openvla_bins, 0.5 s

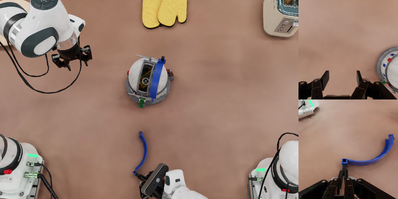R -31 320 1020, -59 -8 80, 60 -71 38, 9. L -282 -133 995, 0 36 93, 95 -28 11, 65. Camera 1090, 0 -38 -92

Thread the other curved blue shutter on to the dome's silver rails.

128 112 90 128 128 128 1 128 128 128 128 128 128 184
